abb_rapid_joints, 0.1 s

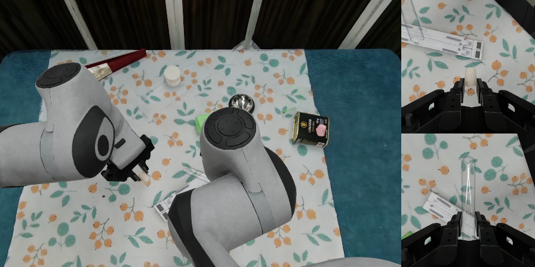R joints 1 -10 26 -152 1 140 92, 366 -81 154, -2 -8 -100, -93 37 -1, 19. L joints -8 -3 -3 -146 -19 132 89, 394 130 149, -20 -21 -96, -75 66 1, 19. Camera 220 -16 825, 38 0 -92, 3 -100 1
T_ROB_R: MoveAbsJ [0.6,-10.0,26.3,-152.1,1.3,140.1,92.1], vmax, fine, tool0;
T_ROB_R: g_MoveTo 19.4;
T_ROB_L: MoveAbsJ [-8.2,-2.9,-2.6,-145.6,-19.2,131.7,89.4], vmax, fine, tool0;
T_ROB_L: g_MoveTo 18.6;

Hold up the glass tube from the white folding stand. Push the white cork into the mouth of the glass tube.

T_ROB_R: MoveAbsJ [1.3,-7.6,26.1,-149.9,-1.0,140.4,80.6], vmax, fine, tool0;
T_ROB_R: g_MoveTo 0.0;
T_ROB_L: MoveAbsJ [-9.2,-8.2,-4.0,-151.8,-25.8,136.6,78.5], vmax, fine, tool0;
T_ROB_L: g_MoveTo 0.0;
